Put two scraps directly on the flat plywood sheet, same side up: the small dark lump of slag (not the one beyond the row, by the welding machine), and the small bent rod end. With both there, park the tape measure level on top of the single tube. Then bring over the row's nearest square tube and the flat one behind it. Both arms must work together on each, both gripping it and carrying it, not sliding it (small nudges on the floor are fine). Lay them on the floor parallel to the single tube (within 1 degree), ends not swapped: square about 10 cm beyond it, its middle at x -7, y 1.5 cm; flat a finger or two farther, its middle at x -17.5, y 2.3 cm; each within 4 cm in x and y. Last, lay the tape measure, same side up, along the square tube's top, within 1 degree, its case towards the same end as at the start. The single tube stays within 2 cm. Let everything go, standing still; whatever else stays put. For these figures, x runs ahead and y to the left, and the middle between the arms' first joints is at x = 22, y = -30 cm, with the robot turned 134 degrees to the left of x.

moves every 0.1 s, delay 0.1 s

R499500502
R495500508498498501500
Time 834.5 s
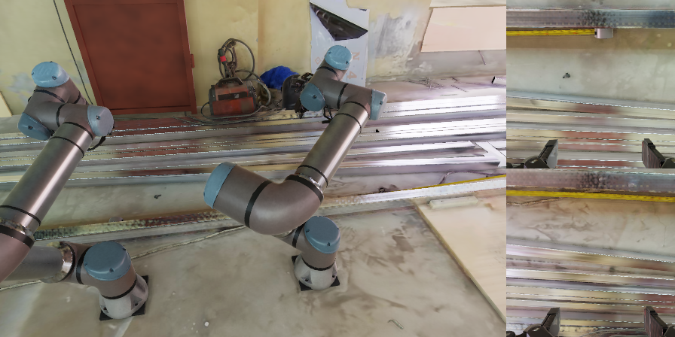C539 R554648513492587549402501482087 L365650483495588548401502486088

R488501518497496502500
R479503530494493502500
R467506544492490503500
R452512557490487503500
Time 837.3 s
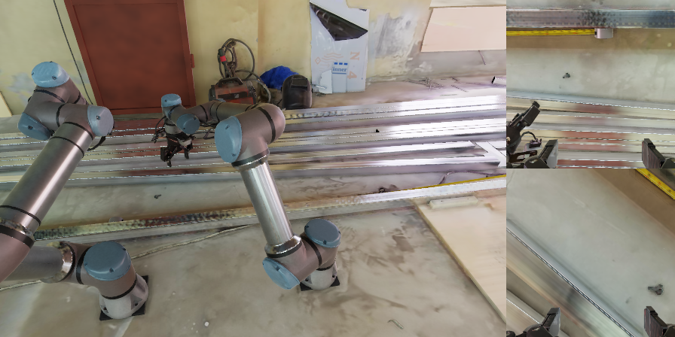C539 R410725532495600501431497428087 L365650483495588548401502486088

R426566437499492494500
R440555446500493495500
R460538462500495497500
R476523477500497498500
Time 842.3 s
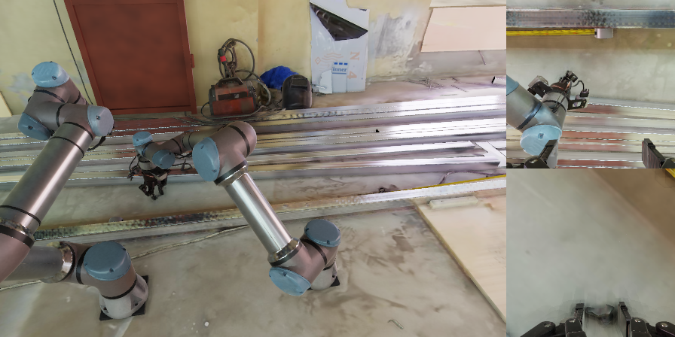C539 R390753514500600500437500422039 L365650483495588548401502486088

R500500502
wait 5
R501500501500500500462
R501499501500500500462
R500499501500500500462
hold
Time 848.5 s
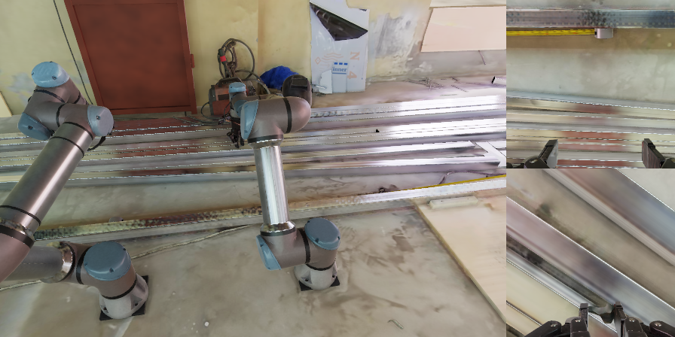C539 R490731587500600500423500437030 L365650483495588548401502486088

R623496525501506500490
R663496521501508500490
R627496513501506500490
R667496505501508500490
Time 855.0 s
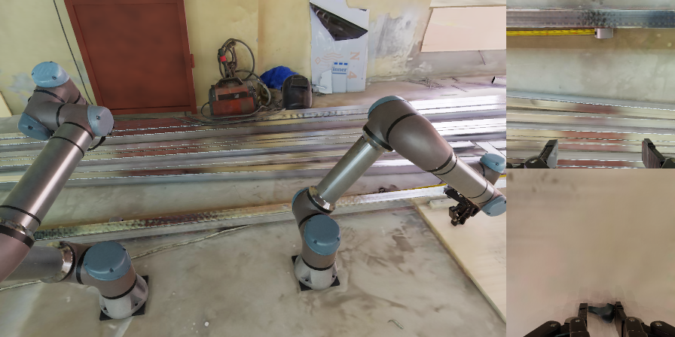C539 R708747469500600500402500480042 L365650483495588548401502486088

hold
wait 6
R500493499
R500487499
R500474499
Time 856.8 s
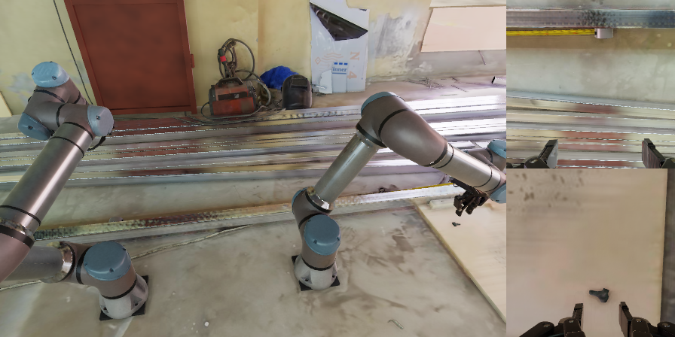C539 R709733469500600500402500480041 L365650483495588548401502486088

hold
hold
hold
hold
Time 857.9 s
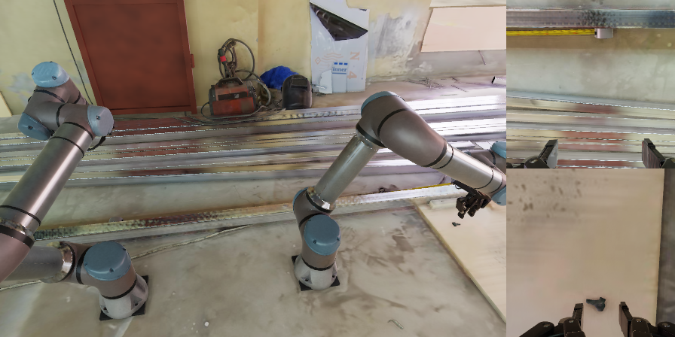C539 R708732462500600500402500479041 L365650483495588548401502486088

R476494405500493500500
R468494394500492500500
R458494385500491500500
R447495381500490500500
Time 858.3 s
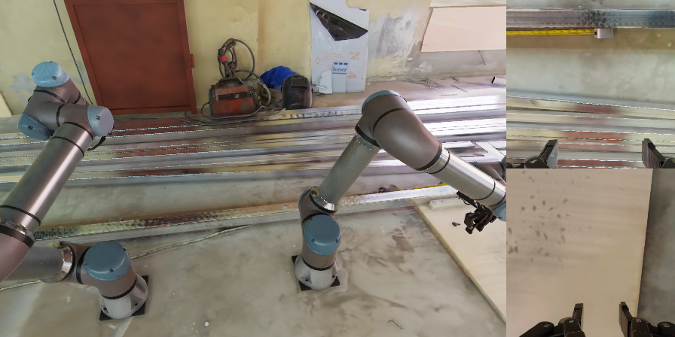C539 R701730434500600500404500472041 L365650483495588548401502486088

R456497409500492500500
R447499409500491500500
R438501409500491500500
R425502404500489500500
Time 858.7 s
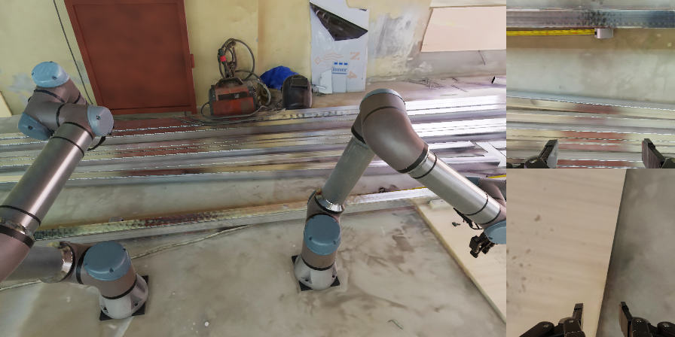C539 R689729410500600500407500464041 L365650483495588548401502486088

R413505403500489500500
R430504427500491500500
R425507433500491500500
R420509440500490500500
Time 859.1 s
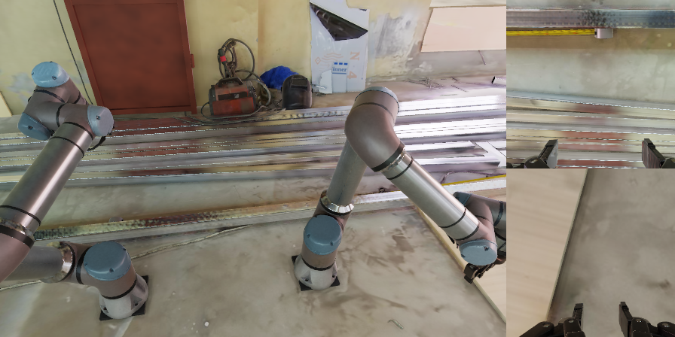C539 R673730391500600500409500458041 L365650483495588548401502486088

R411512442500489500500
R404515447500489500500
R403517455500489500500
R406519464500489500500
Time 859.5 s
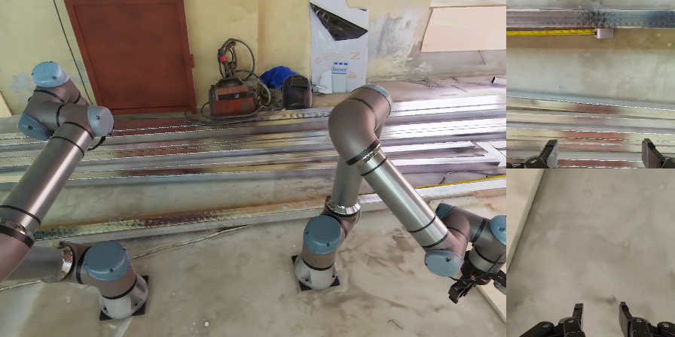C539 R651732377500600500414500450041 L365650483495588548401502486088

R411520474500490500500
R419520482500490500500
R428520489500491500500
R438519494500492500500
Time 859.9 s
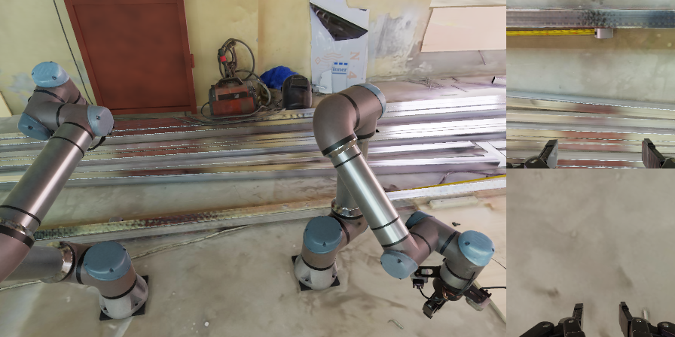C539 R630737370500600500418500442041 L365650483495588548401502486088

R449517497500493500500
R460514500500495500500
R472511501500496500500
R483507501
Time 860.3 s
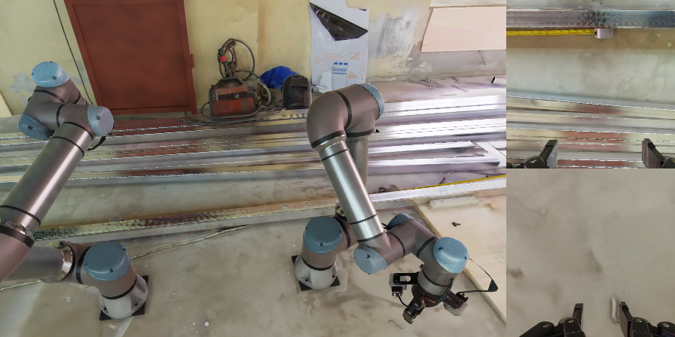C539 R619741369500600500422500438041 L365650483495588548401502486088

R490504501
R495502501
R498502501
hold
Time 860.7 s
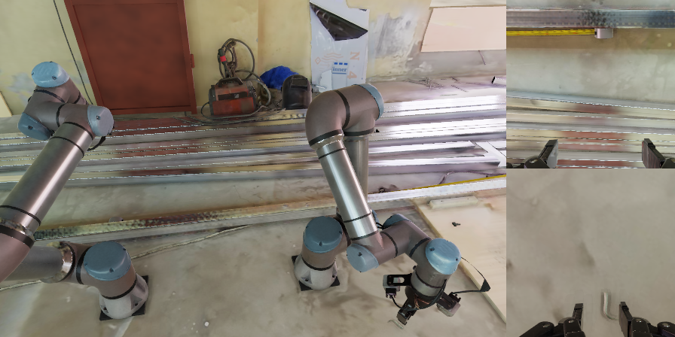C539 R616741369500600500422500437041 L365650483495588548401502486088

hold
hold
R498511499501502501500
R495530496501506501500
R493538495501508501500
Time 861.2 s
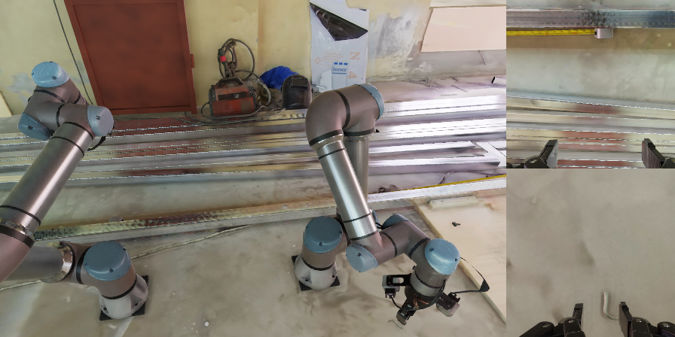C539 R616744369500600500421500438041 L365650483495588548401502486088

R494534495500508500500
R495524497500506500500
R497513498500503500500
R499506499
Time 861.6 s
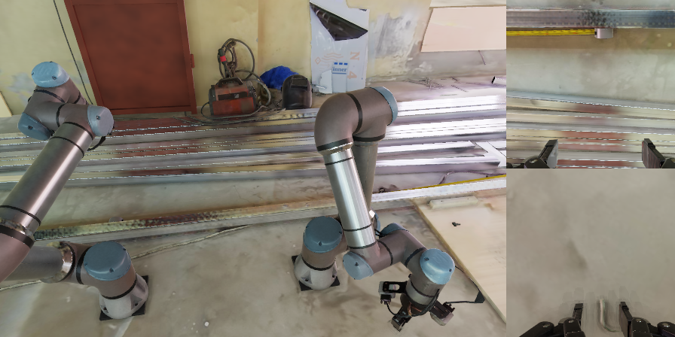C539 R615751368500600500418500442041 L365650483495588548401502486088

R500503499
hold
hold
hold
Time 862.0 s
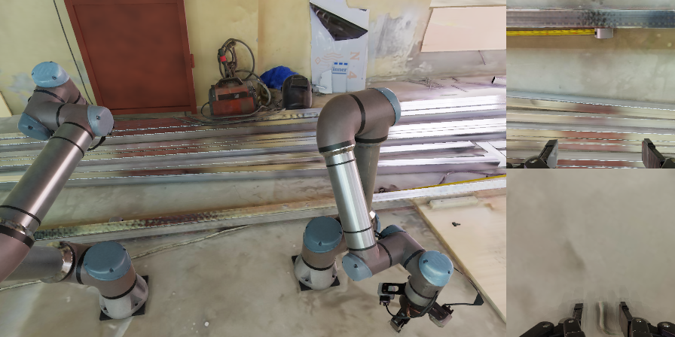C539 R615752368500600500418500442041 L365650483495588548401502486088

R500500500500500500472
R500500500500500500472
R500500500500500500472
R500501500
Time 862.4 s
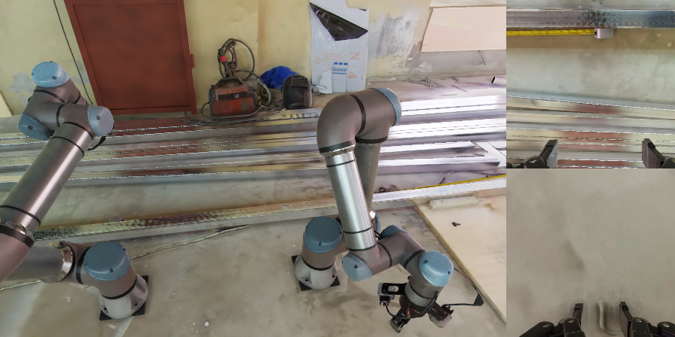C539 R615752368500600500418500443028 L365650483495588548401502486088

R500501500500500500485
R500502500
R500502500
R500502501
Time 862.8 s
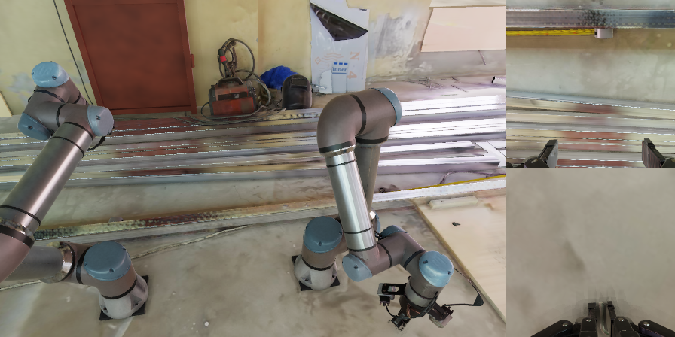C539 R615752368500600500418500443013 L365650483495588548401502486088

R500502501
R500502501
R500503501
R500503500
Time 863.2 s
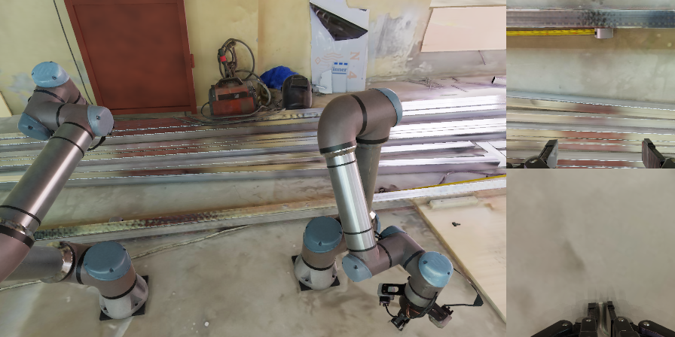C539 R615752368500600500418500443013 L365650483495588548401502486088

R500500500
hold
R500499501
R500498501
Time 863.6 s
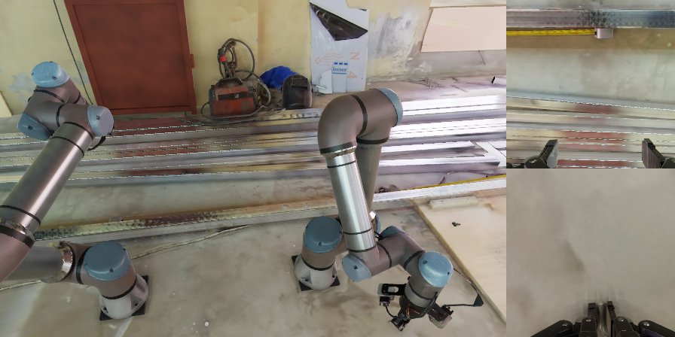C539 R615752368500600500418500443013 L365650483495588548401502486088

R500497500
R500496500
R501496499
R501497499
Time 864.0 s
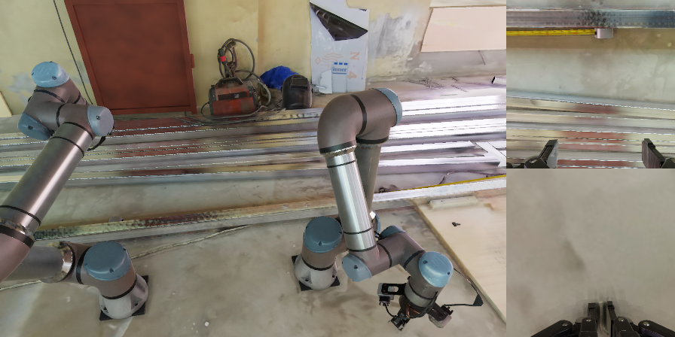C539 R614752368500600501418500443013 L365650483495588548401502486088

R500500499
R500501500
hold
hold
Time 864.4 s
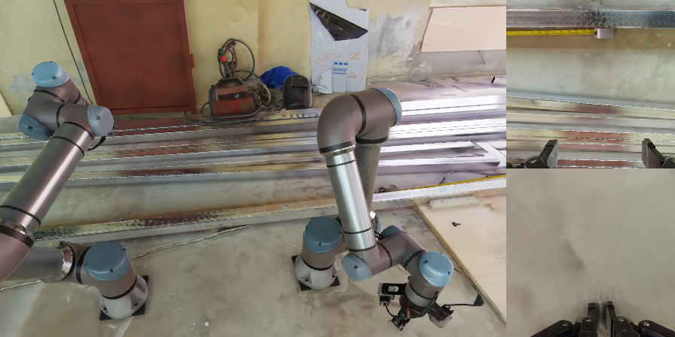C539 R615752368500600500418500443013 L365650483495588548401502486088

hold
hold
hold
R500500500500500500487
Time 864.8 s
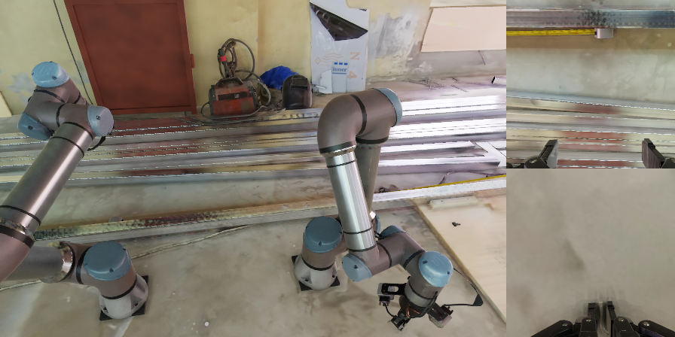C539 R614752368500600500418500443013 L365650483495588548401502486088

R500500500500500500487
R500500500500500500487
hold
hold
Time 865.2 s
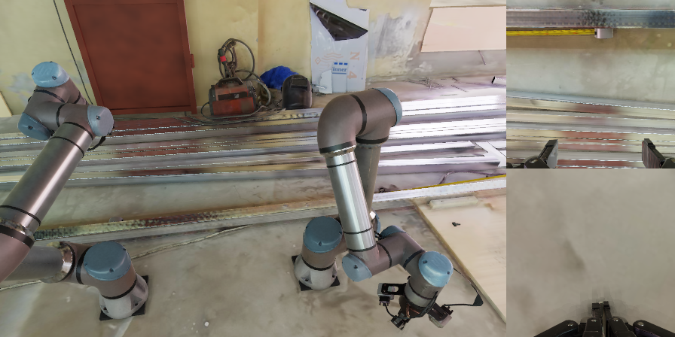C539 R614752368500600500418500443004 L365650483495588548401502486088

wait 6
R500491500
R500483500
R500470499
R500461499
R500467499
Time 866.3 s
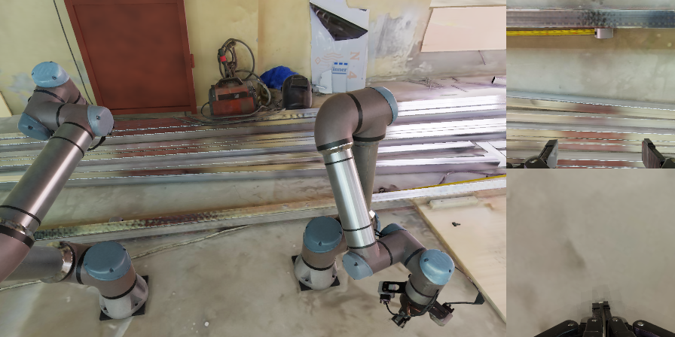C539 R614747368500600501418500443004 L365650483495588548401502486088

R500476499
R500485499
R500492499
R500496499
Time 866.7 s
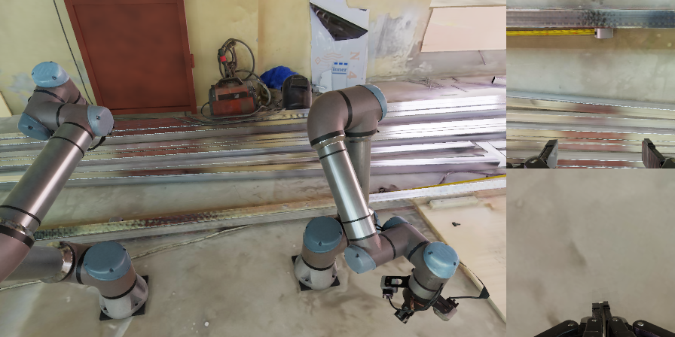C539 R614742368500600501418500443004 L365650483495588548401502486088

R500497499
hold
hold
hold
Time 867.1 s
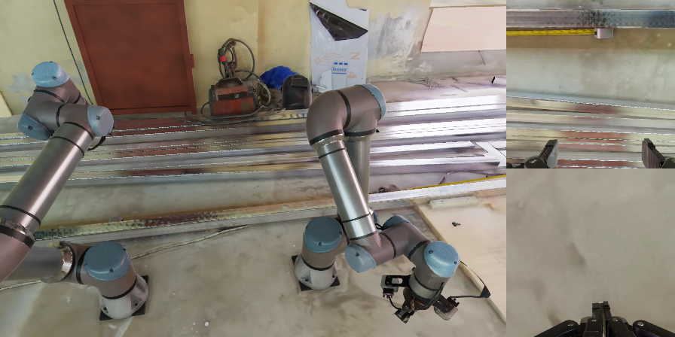C539 R614742368500600500418500443004 L365650483495588548401502486088

hold
R504500500
R513497499500499500497
R528492498500497500497
R548487499500495500497
R569483502500493500497
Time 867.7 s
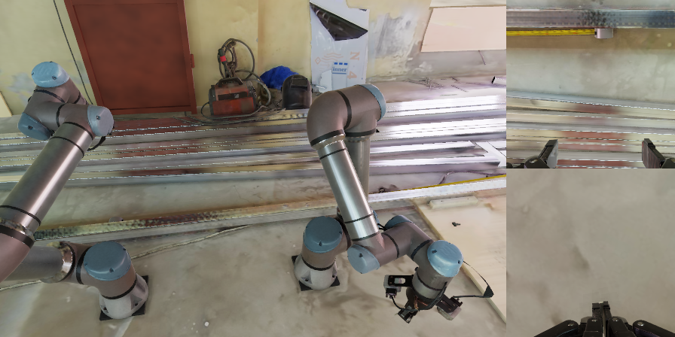C539 R618740367500600500419500442004 L365650483495588548401502486088

R590481509500492500497
R611481520500490500497
R628483536500489500497
R603488534500491500497
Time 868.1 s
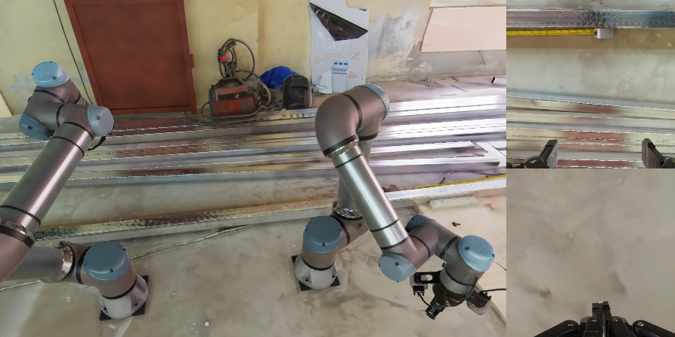C539 R641735369500600500423500436004 L365650483495588548401502486088

R611492551500491500497
R617496570500490500497
R593499561500492501497
R601503581500491501497
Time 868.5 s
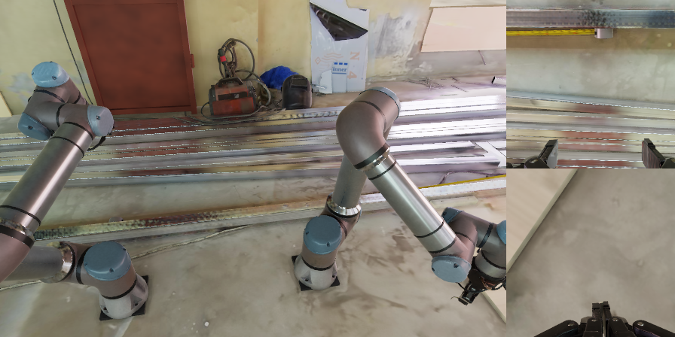C539 R668733382500600500429500430004 L365650483495588548401502486088

R603507601500490501497
R581507585500492500497
R582511603500492500497
R577514615500492500497
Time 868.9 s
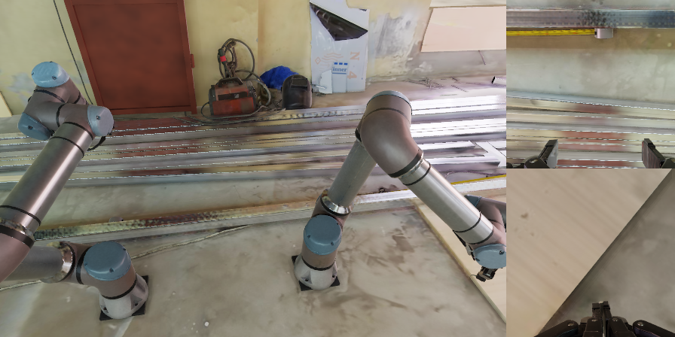C539 R692734406500600500435500424004 L365650483495588548401502486088

R558513594500494500497
R554515602500493500497
R545516601500494500497
R538516596500494501497
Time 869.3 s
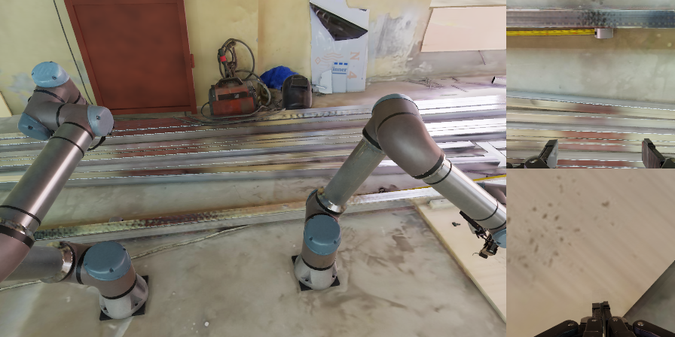C539 R705737427500600500438500421004 L365650483495588548401502486088

R528514579500495501497
R517510555500497501497
R509507534
R504505518
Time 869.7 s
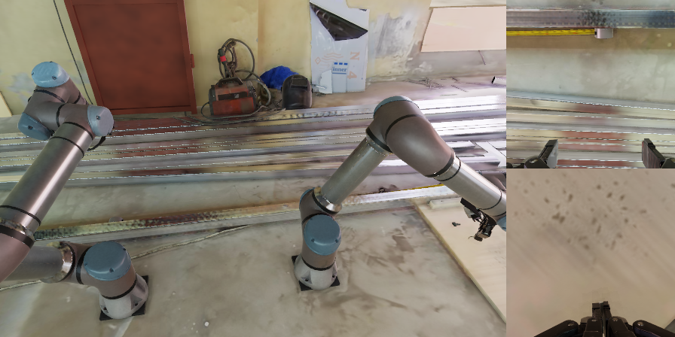C539 R712739445500600500441500419004 L365650483495588548401502486088

R501504509
R500503505
R500502503
hold
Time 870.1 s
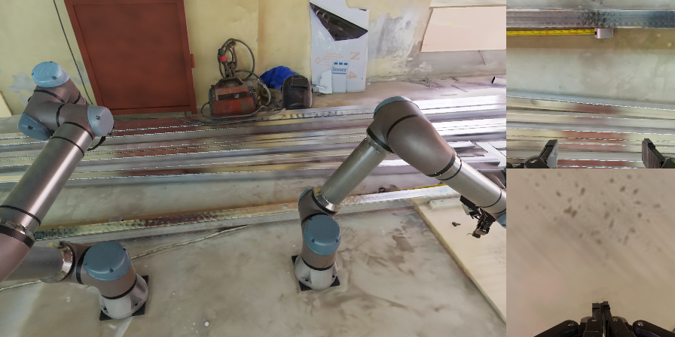C539 R712740447500600500441500419004 L365650483495588548401502486088

hold
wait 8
R500506499
R500512500
R500517500
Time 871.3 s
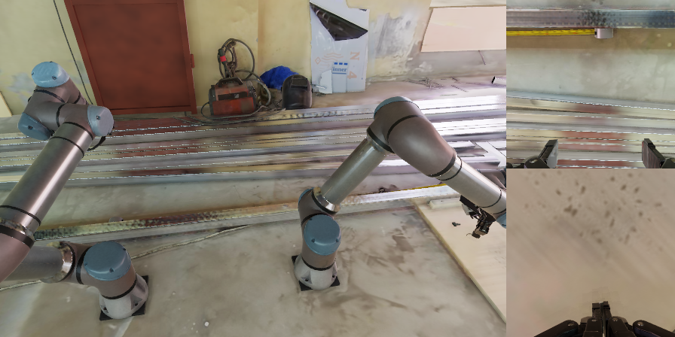C539 R712740447500600500441500419004 L365650483495588548401502486088

R500522500
R500521500
R500518500
R500513501
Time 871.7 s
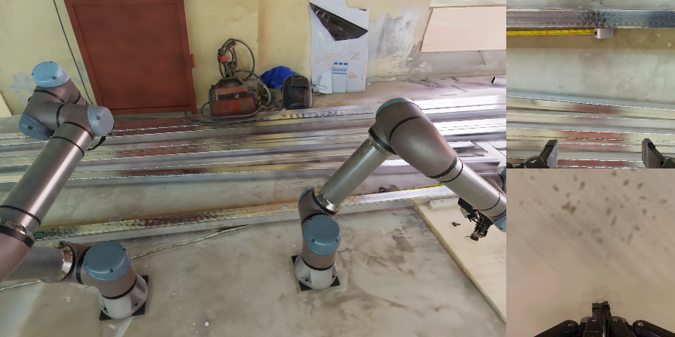C539 R712745447500600500441500419004 L365650483495588548401502486088

R500508501
R500505501500500500526
R500503501500500500526
R500503501500500500526
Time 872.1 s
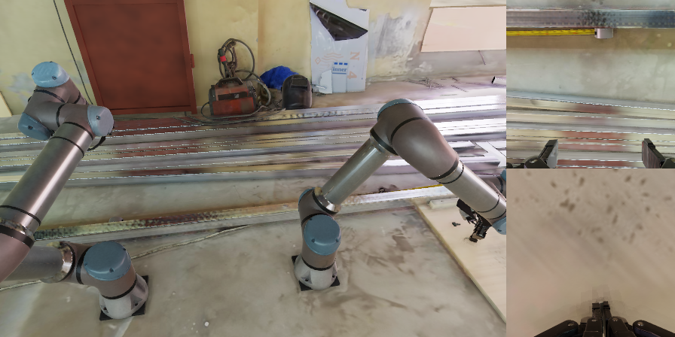C539 R712746447500600500441500419009 L365650483495588548401502486088

R500502501500500500526
R499501501500500500515
R499501500
R499500500
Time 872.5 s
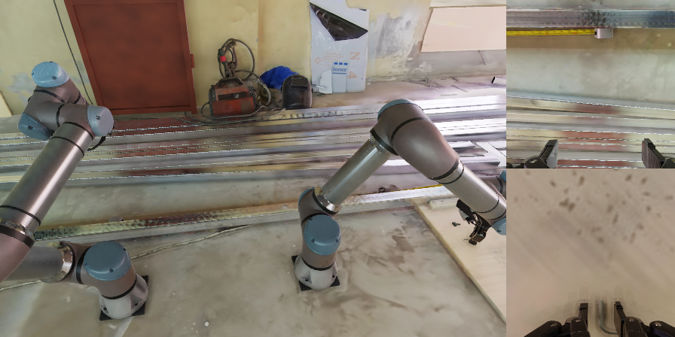C539 R712747447500600500441500419030 L365650483495588548401502486088

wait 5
R501491500
R501484500
R501468500
R501454500
R501449500
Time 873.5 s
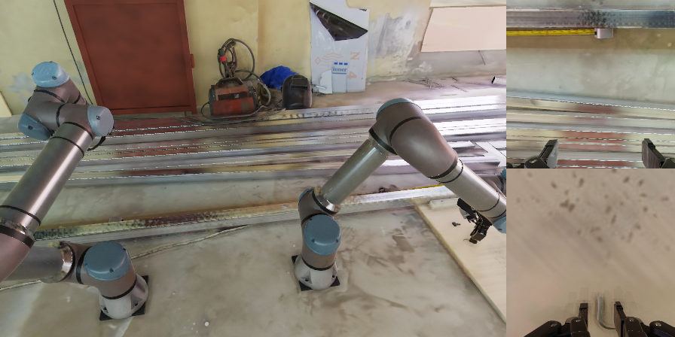C539 R712743447500600500441500419030 L365650483495588548401502486088

R501448500
R501460500
R501473500
R501485500
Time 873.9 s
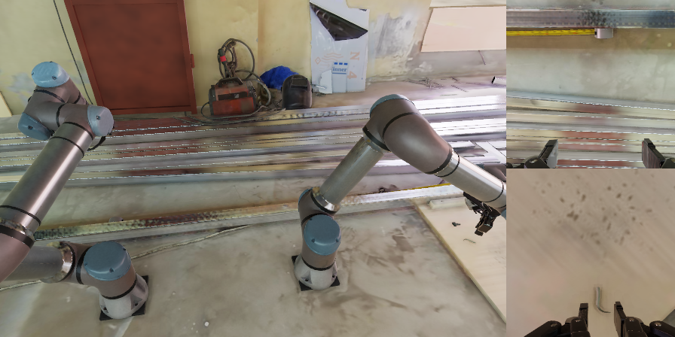C539 R712731447500600500441500419030 L365650483495588548401502486088

R500492500
R500496500
R500498500
hold
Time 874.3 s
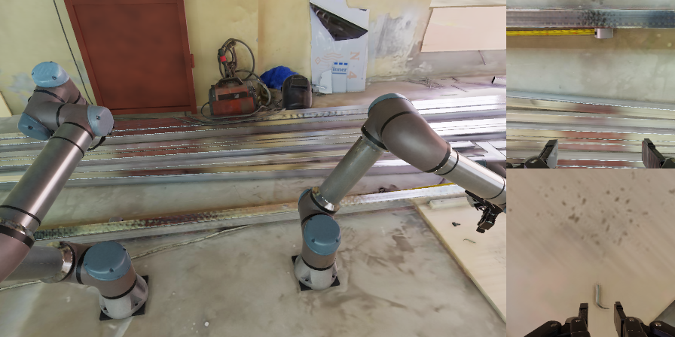C539 R712729447500600500441500419030 L365650483495588548401502486088

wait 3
R495501512500497500500
R480500542500489500500
R456499582500477500500
R426497622500464500500
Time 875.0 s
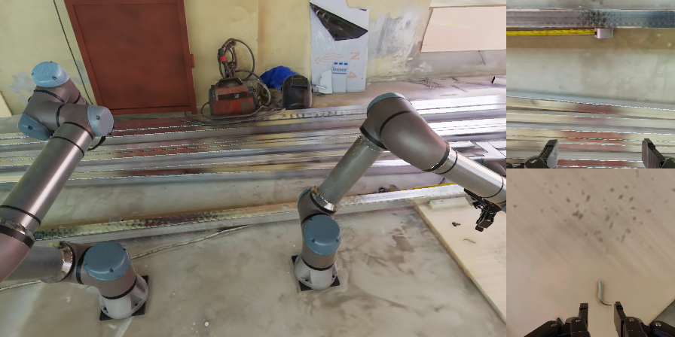C539 R709729453500600500446500416030 L365650483495588548401502486088

R434497606500468500500
R410498622500461500500
R430499589500471500500
R408499600500465500500
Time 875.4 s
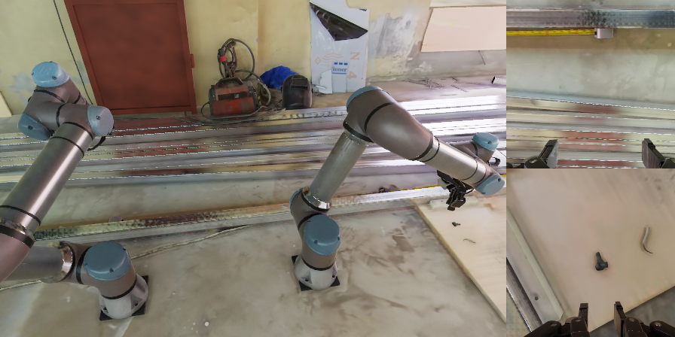C539 R689728483500600500476500403030 L365650483495588548401502486088

R428500573500474500500
R411500579500469500500
R406500574500468500500
R415500563500472500500
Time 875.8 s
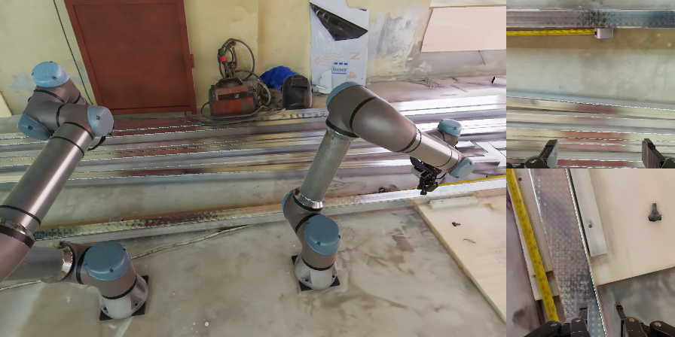C539 R671728500500600500498500400030 L365650483495588548401502486088

R436501545500479501500
R460501527500487501500
R478501514500493501500
R489501506500497500500
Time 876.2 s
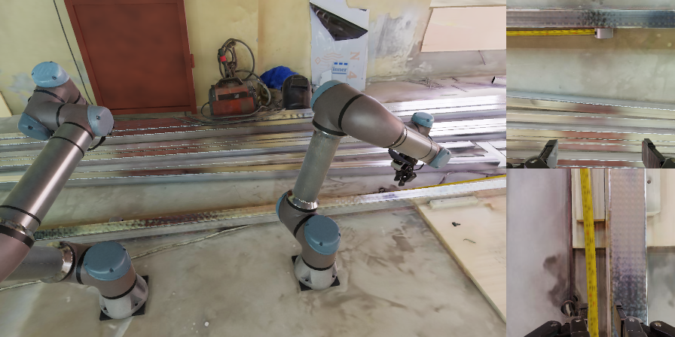C539 R657728511500600500514500401030 L365650483495588548401502486088

R494501502
R497501500
hold
hold
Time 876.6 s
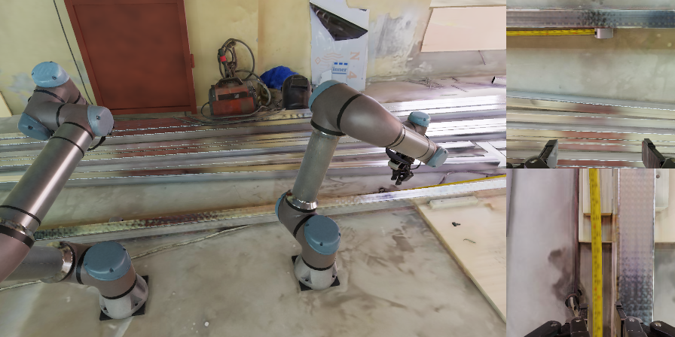C539 R655728511500600500516500401030 L365650483495588548401502486088

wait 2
L500502500
L500506501499503502500
L500514503497506503500
L500523505496511506500
L501534507494515508500
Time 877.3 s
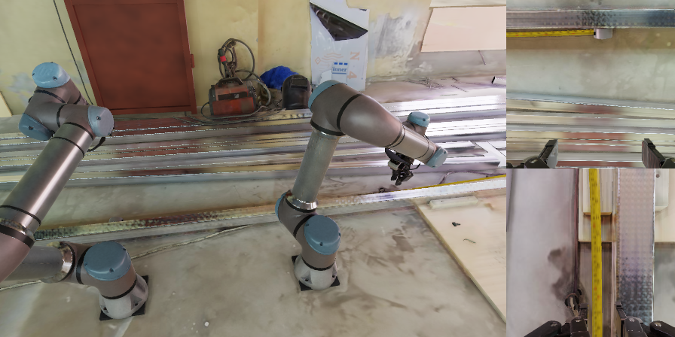C539 R655728511500600500516500401030 L365652483495588547401500489088

L501544508492520509500
L500553508490524511500
L500561506489528512500
L499568505488531513500
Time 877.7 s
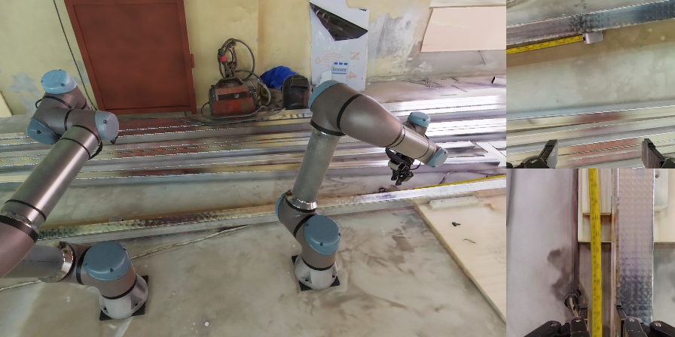C539 R655728511500600500515500401030 L365662485495591541401492507088

L499574502487534513500
L498578499486537513500
L497582495485539512500
L497584490484541511500
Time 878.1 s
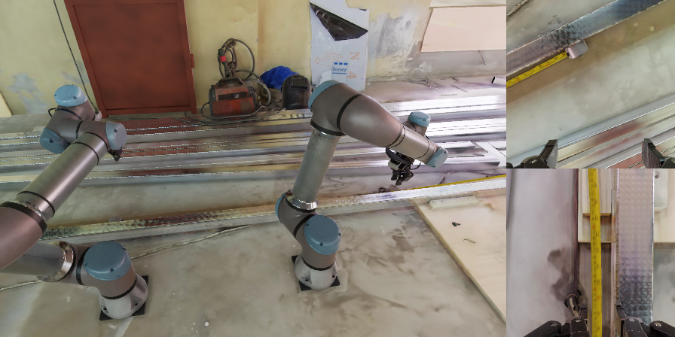C539 R655728511500600500515500401030 L365680486496595532408483536088

L496585486484542510500
L496584482485542509500
L496582478485542507500
L496579475486541506500
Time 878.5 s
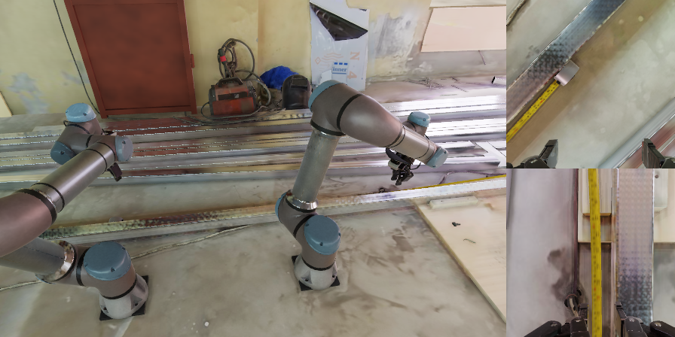C539 R655728511500600500515500401030 L364701483497598521428483567088

L496575472486539504500
L496570470487538503500
L496564470488535502500
L496557470489532501500
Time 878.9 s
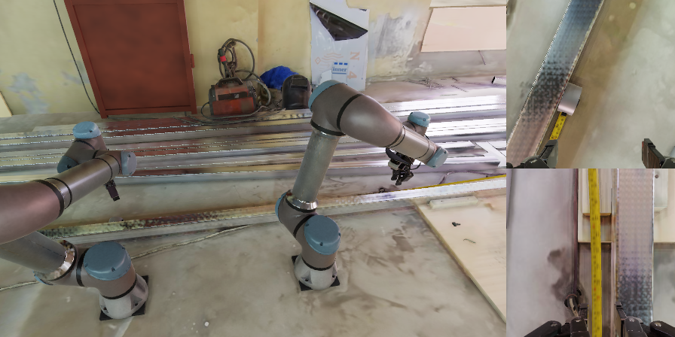C539 R655728511500600500515500401030 L363720475499600509458491590088

L497549472490528500500
L498541475492524500500
L498533479493519500500
L499524484495514500500
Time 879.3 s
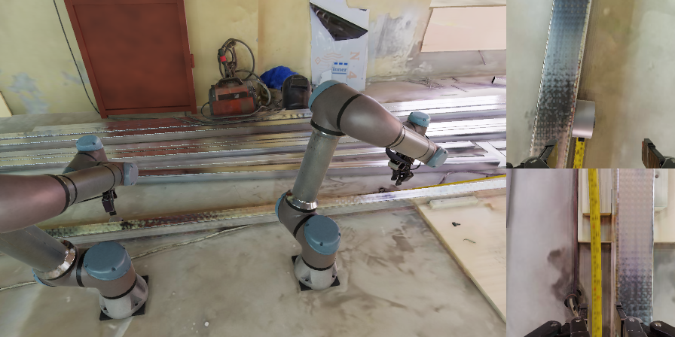C539 R655728511500600500515500401030 L363730470500600503476497597088

L499515490497509500500
L500509494498505500500
L500505497
L500503498
